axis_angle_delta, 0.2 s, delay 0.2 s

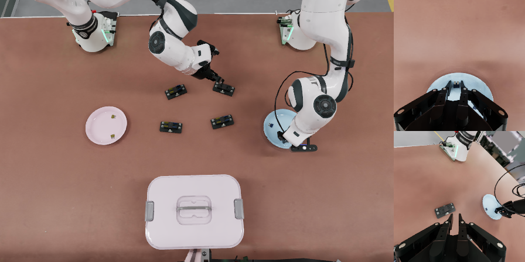R 315 96 145, -12 60 -79, 68 63 37, 18. L 539 393 17, -1 0 -100, 0 -100 0, 28. Camera 869 28 1034, -35 -3 -94, -1 100 -2

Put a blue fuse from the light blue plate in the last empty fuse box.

right rotation: -0.52 -0.76 0.40 0.1; gripper: 1.8
left position: 0.0 -0.1 1.3; rotation: 0.02 -0.35 0.94 0.4; gripper: 2.8
